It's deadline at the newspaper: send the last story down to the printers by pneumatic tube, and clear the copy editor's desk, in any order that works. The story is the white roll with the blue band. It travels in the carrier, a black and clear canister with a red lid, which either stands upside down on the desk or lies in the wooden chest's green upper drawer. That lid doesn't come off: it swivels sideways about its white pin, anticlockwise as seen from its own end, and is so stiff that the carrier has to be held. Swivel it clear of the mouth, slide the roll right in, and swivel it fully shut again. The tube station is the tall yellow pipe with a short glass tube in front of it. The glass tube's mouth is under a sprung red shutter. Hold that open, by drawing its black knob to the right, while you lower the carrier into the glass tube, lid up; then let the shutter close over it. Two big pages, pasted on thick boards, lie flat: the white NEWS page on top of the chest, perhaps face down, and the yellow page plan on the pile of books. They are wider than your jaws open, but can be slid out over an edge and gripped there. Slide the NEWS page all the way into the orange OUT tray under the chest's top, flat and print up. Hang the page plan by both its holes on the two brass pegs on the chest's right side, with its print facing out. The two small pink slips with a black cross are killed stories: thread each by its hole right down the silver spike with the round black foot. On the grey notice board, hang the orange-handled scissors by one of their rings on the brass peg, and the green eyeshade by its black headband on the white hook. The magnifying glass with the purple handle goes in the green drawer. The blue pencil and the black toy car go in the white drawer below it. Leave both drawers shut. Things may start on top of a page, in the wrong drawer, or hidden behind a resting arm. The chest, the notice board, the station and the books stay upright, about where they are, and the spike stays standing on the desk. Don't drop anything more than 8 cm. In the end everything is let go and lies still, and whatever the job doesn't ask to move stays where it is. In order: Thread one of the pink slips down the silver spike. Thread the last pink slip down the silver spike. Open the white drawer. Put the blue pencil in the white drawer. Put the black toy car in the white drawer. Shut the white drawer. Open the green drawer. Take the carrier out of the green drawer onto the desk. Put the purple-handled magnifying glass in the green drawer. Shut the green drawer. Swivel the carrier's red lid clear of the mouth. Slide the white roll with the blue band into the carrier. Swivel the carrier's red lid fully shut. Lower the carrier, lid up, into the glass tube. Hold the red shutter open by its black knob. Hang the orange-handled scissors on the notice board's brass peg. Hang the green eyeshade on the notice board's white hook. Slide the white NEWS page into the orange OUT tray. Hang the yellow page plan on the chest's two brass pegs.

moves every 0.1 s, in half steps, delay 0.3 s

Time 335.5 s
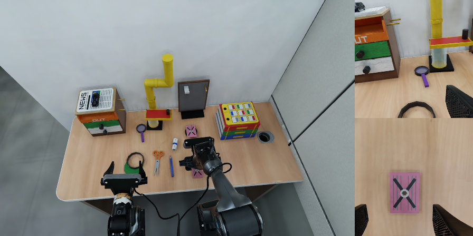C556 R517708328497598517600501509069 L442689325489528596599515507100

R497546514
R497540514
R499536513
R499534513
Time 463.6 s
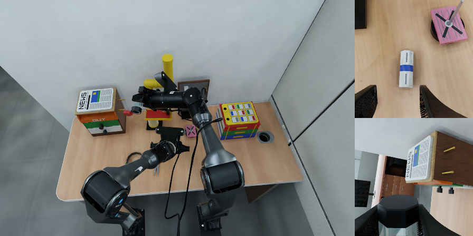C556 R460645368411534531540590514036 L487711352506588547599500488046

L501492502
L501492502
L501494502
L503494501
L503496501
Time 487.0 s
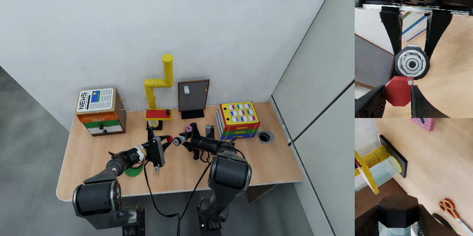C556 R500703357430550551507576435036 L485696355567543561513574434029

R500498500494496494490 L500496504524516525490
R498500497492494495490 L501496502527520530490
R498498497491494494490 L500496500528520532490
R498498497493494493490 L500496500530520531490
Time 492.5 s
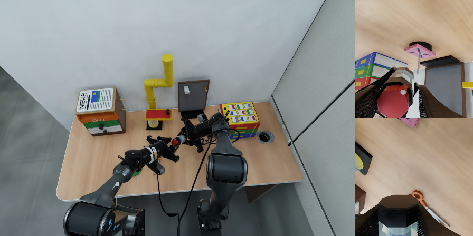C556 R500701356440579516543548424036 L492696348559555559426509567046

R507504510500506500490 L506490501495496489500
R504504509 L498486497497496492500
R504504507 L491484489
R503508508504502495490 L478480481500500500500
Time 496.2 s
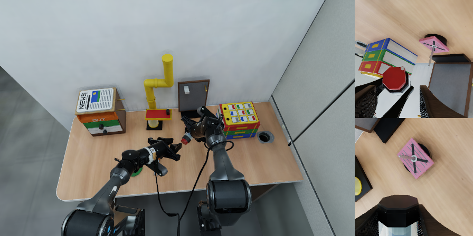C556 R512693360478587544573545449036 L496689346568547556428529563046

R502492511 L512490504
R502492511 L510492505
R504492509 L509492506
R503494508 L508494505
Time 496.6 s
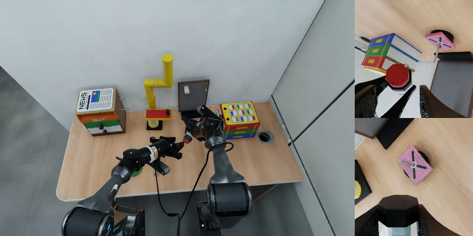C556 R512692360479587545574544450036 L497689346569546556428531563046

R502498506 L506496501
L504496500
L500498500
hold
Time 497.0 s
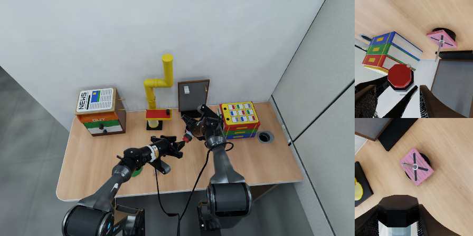C556 R513692361479586547574545450036 L498688347569546556429531563046

hold
hold
hold
L503506505
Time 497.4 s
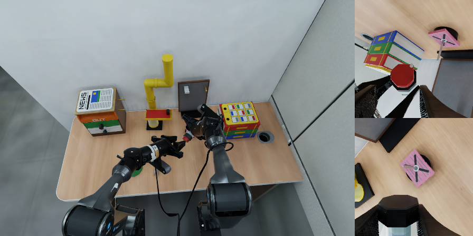C556 R513691361479586547574545450036 L499687347570545555429532564046

L510510508
L516516514
L517516515502500503500
L514516517
L509510513
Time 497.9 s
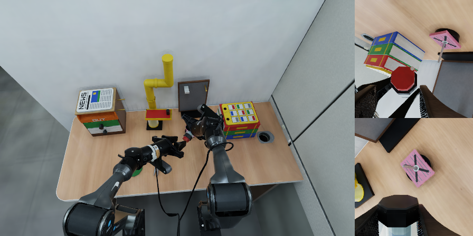C556 R513691361479586547574545450036 L501689347571545554430533564046

L508510512
L509510511
L509512511
L507510510
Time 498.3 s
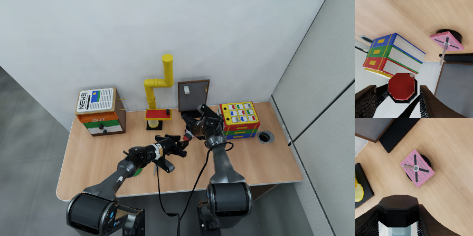C556 R513691361479586547574545450036 L503691349570546554430532564046

L505508508
L502504506500498504460
L500504504499498503460
L499502503499498503469
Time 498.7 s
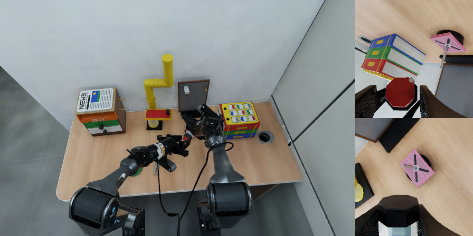C556 R513691361479586547574545450036 L504693350570546554430531564046

L498502501501498502472
L498502501501498502472
L498502501499498503472
L500504500500498504490
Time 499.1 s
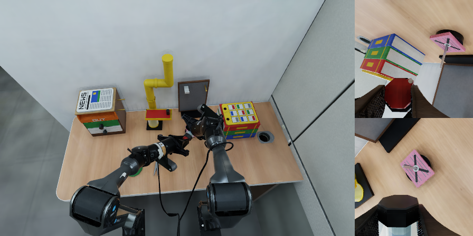C556 R513691362479586547574545450036 L504693351570546555430531564029

L498502501504498507490
L498502501505498508490
L497502499508498509490
L497502499508500509490
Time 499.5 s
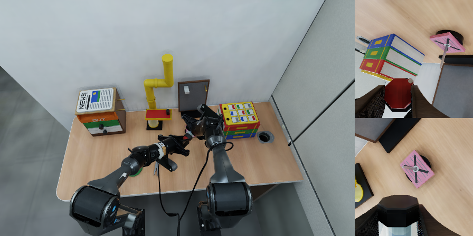C556 R513692362480586547575545451036 L505693351569547555429531563029

R500500496 L496502498507502507490
R498502494 L495502496505502508490
R498502494 L495502496505504508490
R498502494 L496502498505504508490
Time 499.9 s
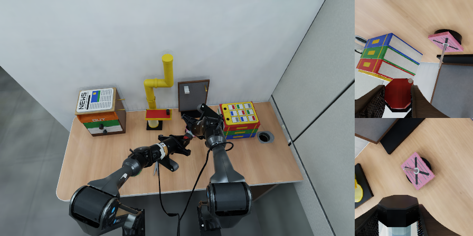C556 R513691362480585548576545452036 L505693351568547557427530562029

R498502494 L498502497506504506490
R497502495 L498502497506504506490
R498502497 L498502497506504506490
L499502498503504505490
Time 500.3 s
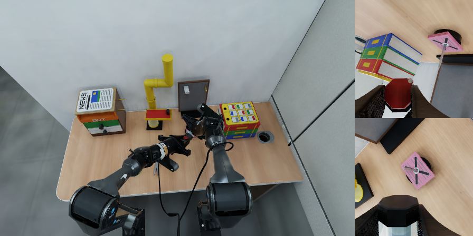C556 R513691362480585548575545452036 L505693351567547557427529562029

hold
hold
R499500498500498500529
R500500500500498500529
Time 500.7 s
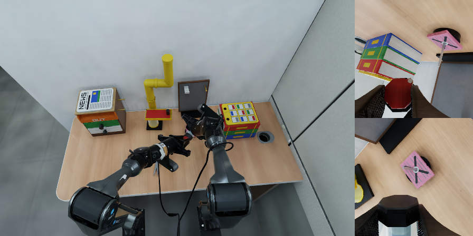C556 R513691362480586548574545450036 L505692351567547557427528563029

R500500500502498499524
R502498503504494495505 L506494498492494488490
R503498505504494495500 L507494500491494487490
R503498505504496495500 L507494500491494487490
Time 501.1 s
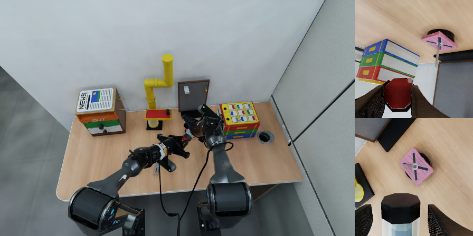C556 R512692361479586546572546447063 L504694351565550557428518567029

R503498505505496497500 L504494500493496490490
R506490501 L503496501496498493490
R509482499
R515468490
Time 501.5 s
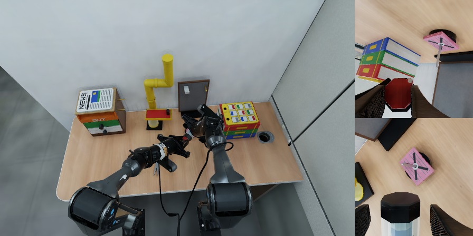C556 R512691361479586547573545449064 L504693351566548557427524564029

R522454486
R520454487
R517460489
R512478492 L496496505498492497490
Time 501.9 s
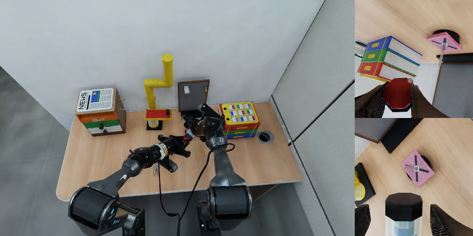C556 R515686360479585548574546451064 L505693350567548557428526564029

R507490496 L491492508496486493490
R503496498 L482486516491474487490
R502496499 L475482521486466483490
R502496499 L471480521483460478490
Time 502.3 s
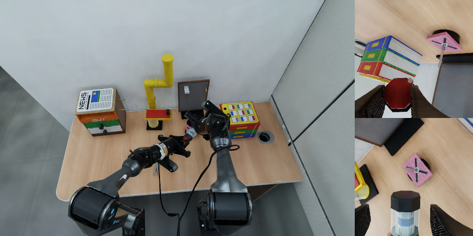C556 R516683359479585548574546451064 L505693351566547558427528562029

R502496499 L471480518482460476490
R502496499 L472480516482460476490
L471480514481460474490
L472480516481460474490
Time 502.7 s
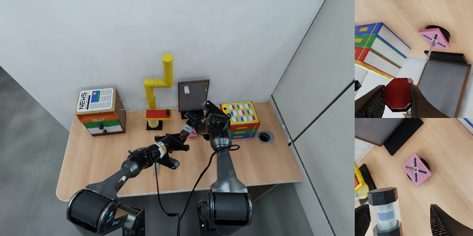C556 R516683359479585548574546451064 L500690356558546568419543540029

L470480517483462473490
L471478518483462473490
L474476519483462473490
L475474521482462471490
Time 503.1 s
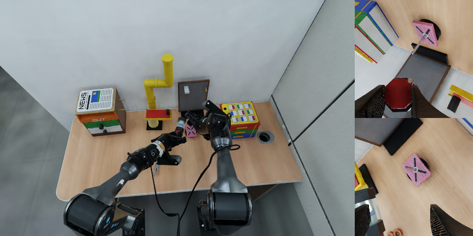C556 R516683359479585547574545451064 L495689358548547574419557516029

L475476521482462471490
L477476520482464471490
L477476520482464471490
R496504505503498493500 L477476520482464471490
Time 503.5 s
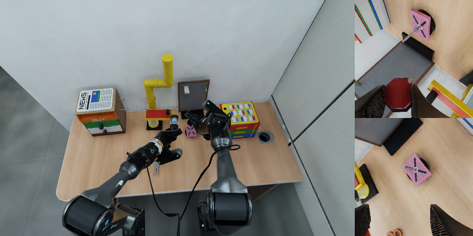C556 R516683359479585548574546451064 L490687362538549578428569492029

R493506512507496488500 L477478520482464471490
R486510523516490480496 L476480522480464470490
R481516534522482471500 L476482522479466471490
R476520537527478468494 L476486522479466471490
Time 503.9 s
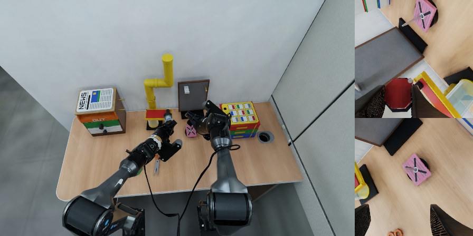C556 R515682360481585549576545452063 L486685366529552580443577470029

R476520540530478469500 L475488521477468472490
R471520540531476470495 L475488521477468472490
R470520541530476473500 L478486521479468471490
R468518540531472475495 L478488521479468471490
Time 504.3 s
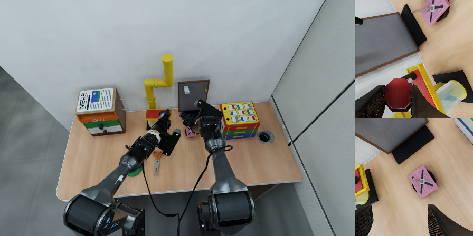C556 R512684365487580559585539465057 L482683369523557579462580454029

R468518540532472477500 L478488521478468469490
R466518536531468478500 L478488521478468469490
R463520536530466480500 L477488520478468469490
R463522531529462482494 L478488521478468466490
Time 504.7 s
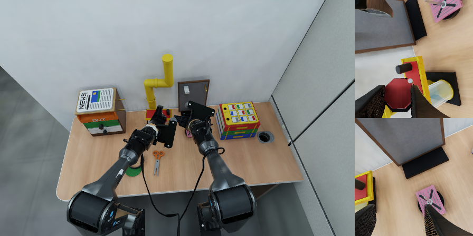C556 R508686372489569572594530486050 L477682373518564574487577437029

R464522528527460483494 L480488520478468466490
R463522524524456482494 L480490520478470466490
R465524523522454483500 L480490520478470466490
R464524518518452488500 L480490520477472465490
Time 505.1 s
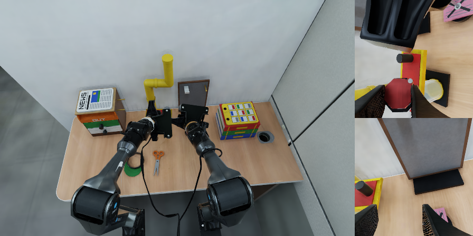C556 R503688377481558579597522508044 L473681377516570569513568428029

R462526515514450489500 L483490521477472465490
R462524511511450491500 L483490521477472465490
R463520510509450492500 L483492521479472464490
R463512512510450493500 L483492521478474462490
